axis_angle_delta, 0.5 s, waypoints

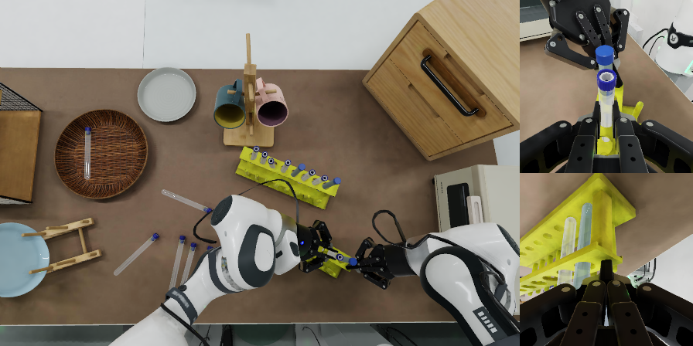R 341 -224 104, -22 62 -75, -94 -33 1, 0. L 377 -168 125, -31 -77 -56, -93 38 0, 14. Camera 464 36 897, 16 -3 -99, -1 -100 2

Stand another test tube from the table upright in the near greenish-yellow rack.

right position: -0.6 -0.2 -1.2; rotation: -0.71 -0.29 0.64 0.7; gripper: 0.0
left position: -0.1 0.1 0.0; rotation: 0.56 -0.71 0.44 0.4; gripper: 0.0
